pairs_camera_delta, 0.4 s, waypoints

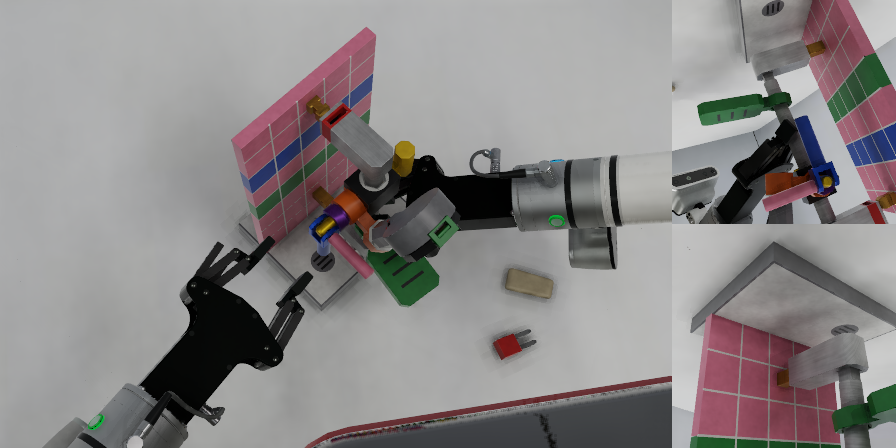R 33 -12 743, -90 7 43, -10 93 -35, 16. L -45 37 621, 57 -67 47, -73 -68 -9, 32. Camera 831, 0 -36 -93

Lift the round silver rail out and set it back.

R: position x=+1 y=-3 z=-6 rotation rx=+0.0 ry=-0.1 rz=+0.0 grip=-16 | L: position x=+0 y=+0 z=+0 grip=+1
